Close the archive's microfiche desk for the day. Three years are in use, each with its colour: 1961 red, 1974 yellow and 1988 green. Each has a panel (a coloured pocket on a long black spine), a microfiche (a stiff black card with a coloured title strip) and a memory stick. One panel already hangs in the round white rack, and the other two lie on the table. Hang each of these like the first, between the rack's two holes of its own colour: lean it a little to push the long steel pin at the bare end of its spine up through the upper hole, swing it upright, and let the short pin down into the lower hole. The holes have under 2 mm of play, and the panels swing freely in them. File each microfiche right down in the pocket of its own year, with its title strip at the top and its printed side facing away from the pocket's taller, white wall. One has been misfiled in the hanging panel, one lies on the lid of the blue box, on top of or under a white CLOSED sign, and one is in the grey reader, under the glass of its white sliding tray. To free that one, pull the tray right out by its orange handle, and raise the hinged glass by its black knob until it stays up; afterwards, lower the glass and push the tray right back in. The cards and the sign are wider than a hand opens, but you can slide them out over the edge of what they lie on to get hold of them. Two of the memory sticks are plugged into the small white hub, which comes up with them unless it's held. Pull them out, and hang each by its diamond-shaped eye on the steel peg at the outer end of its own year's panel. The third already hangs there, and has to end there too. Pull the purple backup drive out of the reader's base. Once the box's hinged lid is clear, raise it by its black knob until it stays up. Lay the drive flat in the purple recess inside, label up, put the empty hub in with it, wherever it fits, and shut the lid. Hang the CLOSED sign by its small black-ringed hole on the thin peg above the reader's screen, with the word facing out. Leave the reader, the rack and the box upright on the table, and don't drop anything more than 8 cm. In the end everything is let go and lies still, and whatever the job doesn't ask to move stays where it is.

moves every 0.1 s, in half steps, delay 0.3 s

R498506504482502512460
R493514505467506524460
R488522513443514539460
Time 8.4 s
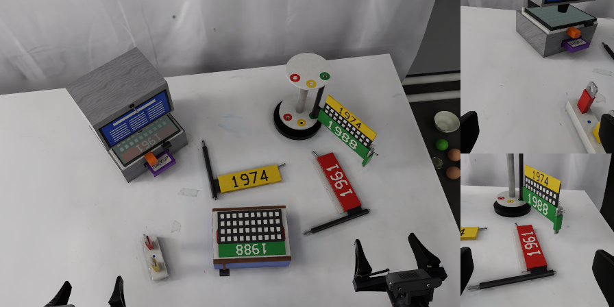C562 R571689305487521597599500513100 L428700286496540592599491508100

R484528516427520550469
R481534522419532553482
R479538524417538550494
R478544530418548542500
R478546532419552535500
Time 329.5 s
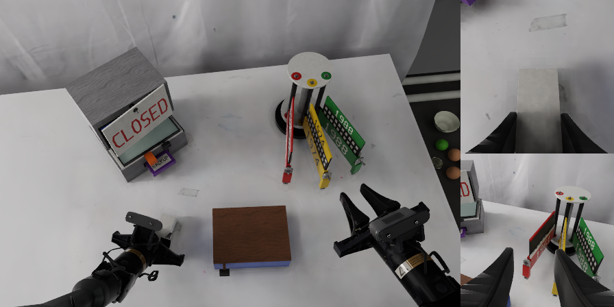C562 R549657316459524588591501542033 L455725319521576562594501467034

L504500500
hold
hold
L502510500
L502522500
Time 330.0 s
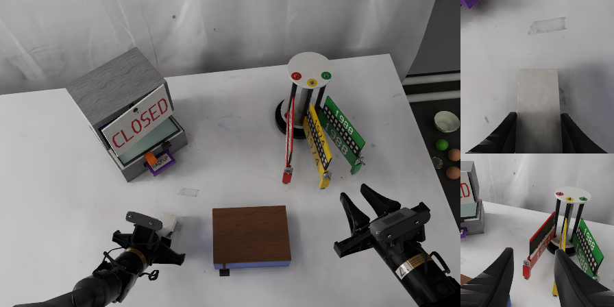C562 R549656316459524588591501542033 L456725320522575563594500467034

L502526500
L502524500
L502514500
L502506502
L500504498498500500514
L498504498498500500510
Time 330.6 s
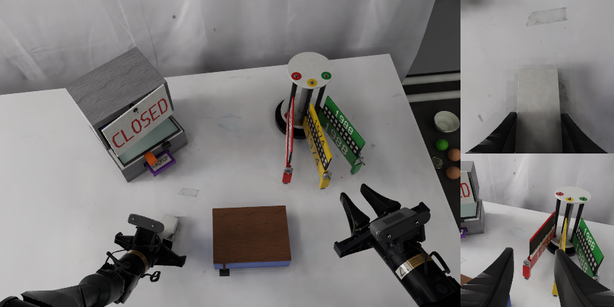C562 R549656316459524588591501542033 L456729320522575563594500466034

L498504498498500500508
L500504498
hold
hold
hold
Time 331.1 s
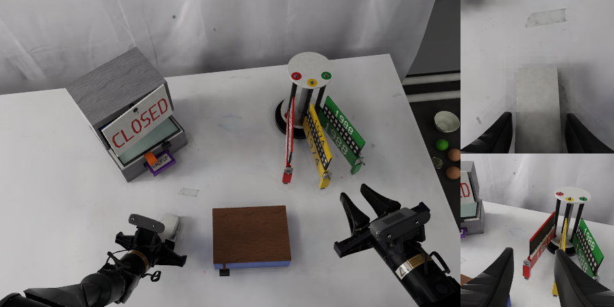C562 R549656316459524588591501542033 L456729320522574563594500466043

hold
hold
hold
R478512513488496497540 L497478492
R456524527477490493540 L496454485
R424546547461486487540 L494432479502500500500
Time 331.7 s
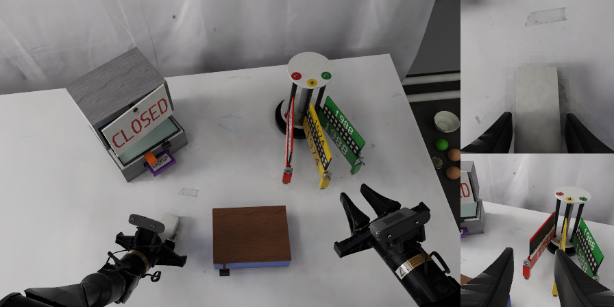C562 R549656316459524588591501542033 L456730320523575563594500466043

R404564559454484482529 L493422477504502502500
R390574563452484480516 L495404477512500501500
R383576564454486478505 L494386479520500502500
R378578562460488479500 L499362478529500497500
R376582561464488480500 L503346472535502494500
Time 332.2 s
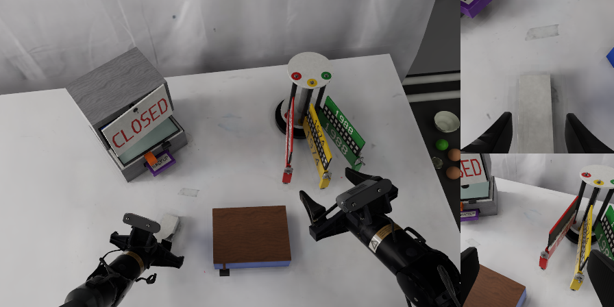C562 R537662324454544577587504549093 L456719317523573564594500466043

R374582561472490481500 L506348468535502490500
R372582561476492481500 L506356466534504488500
R370584559482494484500 L505362458532506486500
R370584559486494486500 L506360452532508484500
R370586559491494489500 L506368448530508484500
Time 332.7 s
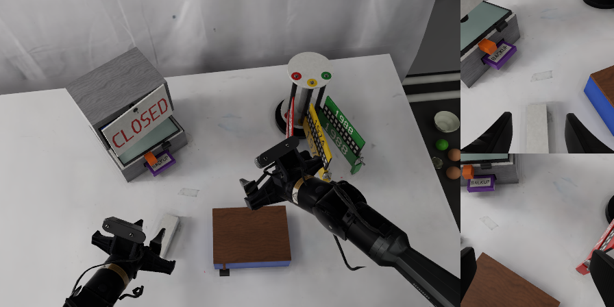C562 R510679338456569557583506556095 L456692312526557578594506465043

R368588557495494489500 L506376446528510483500
R369590553499496492500 L503406456522508487500
R369592551503496494500 L502428464517506490500
R375588547506496499500 L503456476511504493500
R382584544508496501500 L504476486504504497500
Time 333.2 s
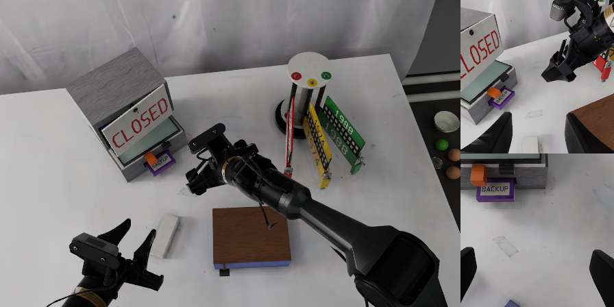C562 R482696350460577550580504560095 L457666303534536587592504462043

R409566533508498503500 L501484494
R435548522508498503500 L500486496
R468526514 L500486496
R487510508 L500486496
R496500503 L498488498
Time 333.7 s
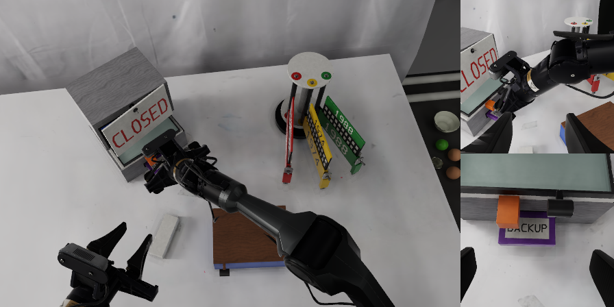C562 R457713359458575551578501562095 L457660300538531587591504459043

L498492498
L500496500
hold
hold
hold
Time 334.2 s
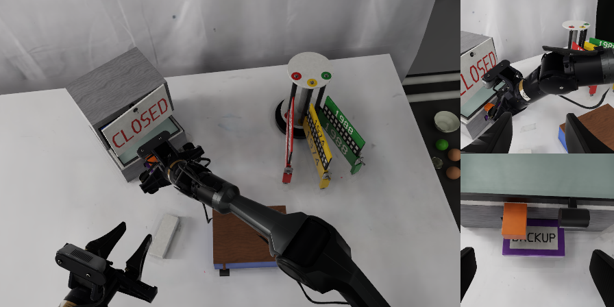C562 R454715360457574552578501562095 L458659299538529588591503459043

hold
R488520513
R479536528
R476548533
R482552534
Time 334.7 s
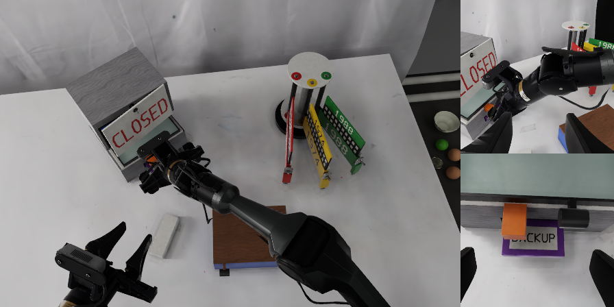C562 R454715360457574553578500562095 L458658299539529588591503459043

R491542527
R497530522
R505514513
R507506507
R509502505
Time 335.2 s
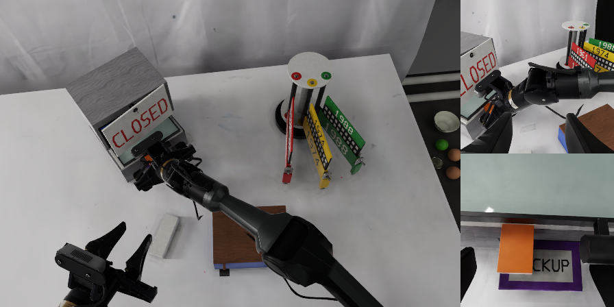C562 R448723365456573553578500563095 L458658299539529588591503459043

R509502505
R509502505496502500460
R510502503496502500460
R508502503498502500460
R500502498498500500460
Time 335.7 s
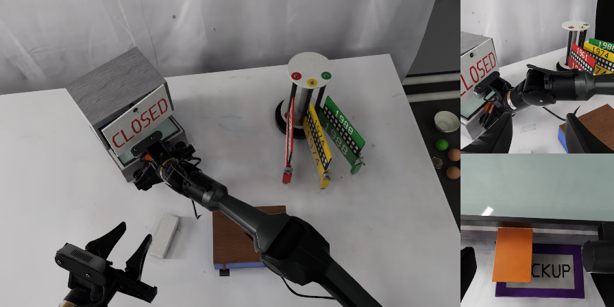C562 R448724366457573553578500563088 L458658299539529588591503459043

R500502496498502500460
R500502496500500500460
hold
hold
hold
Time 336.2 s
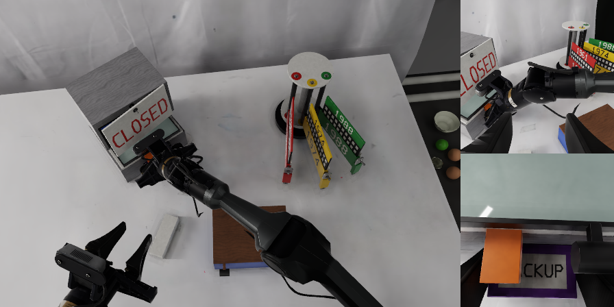C562 R449724367457573553578500562068 L458658299539529588591503459043

hold
R505502491
R512504481
R519504476
R521502474
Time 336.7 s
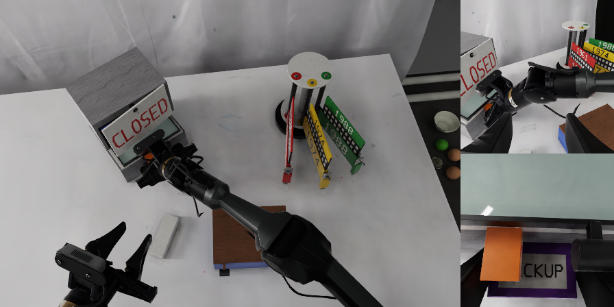C562 R449724367457573553578501562068 L458658299539529588591503459043

R529504463
R534504454
R536504454
R534502456
R519498472
